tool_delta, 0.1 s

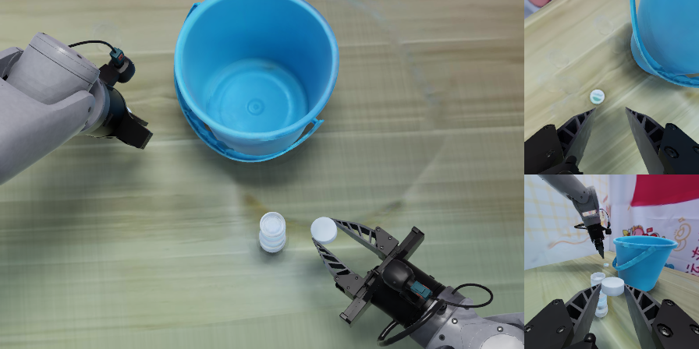R 81 959 184, -74 19 65, 66 0 75, 31. L -192 1019 348, 13 97 19, 83 0 -55, 44. Camera 1097, 0 97 26, 100 0 0

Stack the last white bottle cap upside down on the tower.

R500490499502506500493 L502487508500501499501
